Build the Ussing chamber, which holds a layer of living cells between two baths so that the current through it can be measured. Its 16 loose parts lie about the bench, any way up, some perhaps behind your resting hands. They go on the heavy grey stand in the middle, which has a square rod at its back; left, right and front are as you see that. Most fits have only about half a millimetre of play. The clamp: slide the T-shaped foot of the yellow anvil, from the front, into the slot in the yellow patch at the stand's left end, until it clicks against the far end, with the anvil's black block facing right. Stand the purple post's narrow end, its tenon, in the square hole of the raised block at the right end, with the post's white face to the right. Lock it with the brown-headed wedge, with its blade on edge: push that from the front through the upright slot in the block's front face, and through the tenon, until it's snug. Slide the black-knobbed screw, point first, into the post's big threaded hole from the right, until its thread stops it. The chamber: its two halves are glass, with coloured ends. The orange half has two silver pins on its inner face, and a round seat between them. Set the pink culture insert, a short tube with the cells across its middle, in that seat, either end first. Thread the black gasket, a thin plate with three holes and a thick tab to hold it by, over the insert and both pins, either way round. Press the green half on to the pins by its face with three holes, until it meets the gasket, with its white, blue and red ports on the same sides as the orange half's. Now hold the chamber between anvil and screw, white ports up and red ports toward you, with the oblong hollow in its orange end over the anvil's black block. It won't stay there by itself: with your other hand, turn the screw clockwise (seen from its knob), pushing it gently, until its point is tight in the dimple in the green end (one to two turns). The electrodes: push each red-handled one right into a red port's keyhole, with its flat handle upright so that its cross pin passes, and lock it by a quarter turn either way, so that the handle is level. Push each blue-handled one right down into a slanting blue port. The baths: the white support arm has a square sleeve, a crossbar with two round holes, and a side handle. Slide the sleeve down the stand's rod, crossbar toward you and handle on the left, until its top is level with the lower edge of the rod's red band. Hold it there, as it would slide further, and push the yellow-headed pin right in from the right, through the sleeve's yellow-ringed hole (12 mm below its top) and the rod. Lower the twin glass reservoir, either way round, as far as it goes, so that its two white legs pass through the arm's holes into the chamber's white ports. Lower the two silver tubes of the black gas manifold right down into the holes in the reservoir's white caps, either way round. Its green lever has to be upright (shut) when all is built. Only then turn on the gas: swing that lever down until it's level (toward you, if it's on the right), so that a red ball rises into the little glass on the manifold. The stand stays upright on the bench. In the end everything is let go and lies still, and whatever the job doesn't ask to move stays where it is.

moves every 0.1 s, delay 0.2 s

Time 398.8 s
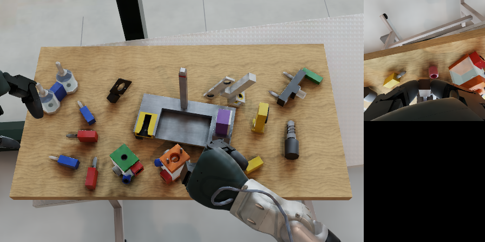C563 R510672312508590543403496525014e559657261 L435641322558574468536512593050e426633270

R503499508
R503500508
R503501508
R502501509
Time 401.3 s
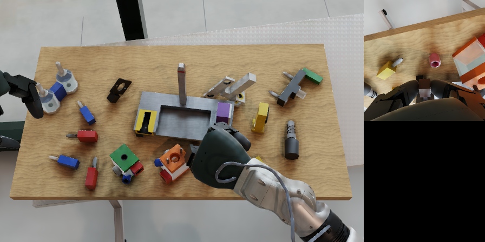C563 R512672320508589544403497523014e559655267 L435641322558574468536512593050e426633270

R499499498
R500500498
R500500498
R500501498
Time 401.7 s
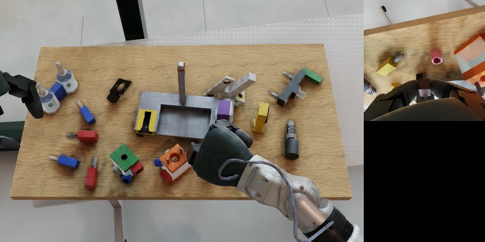C563 R512671321507589544402497521014e560654267 L435641322558574468536512593050e426633270

R500502498
R499502498
R499502498
R499502498
R498502498
R498501498
R498501499
R498501500
R499500503
R500500505
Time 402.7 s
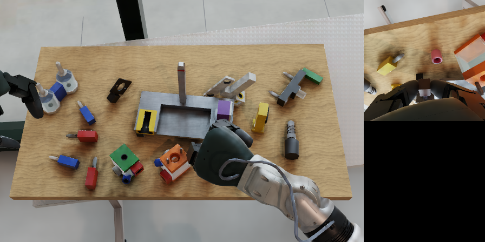C563 R512671321507589545402497521014e560654268 L435641322558574468536512593050e426633270

R501501505
R501501504
R501501502
hold
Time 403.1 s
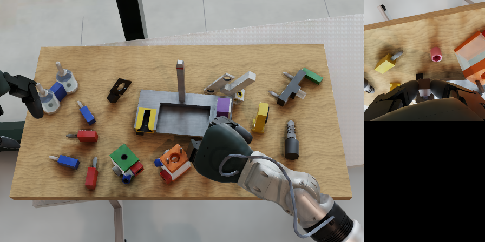C563 R512671322506589545402497520014e560653269 L435641322558574468536512593050e426633270

hold
hold
R501501501499500500526
R501501501499500500526
R500496498499500500519
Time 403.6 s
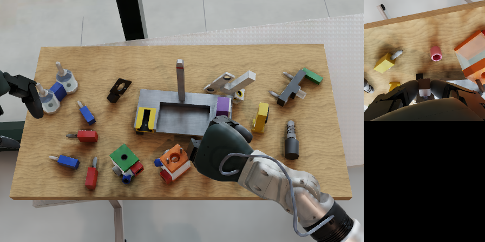C563 R512671323506589545402496520018e560653269 L435641322558574468536512593050e426633270

R498494491498499500513
R498489487500500502510
R498486486502500505508
R499493485507503514470
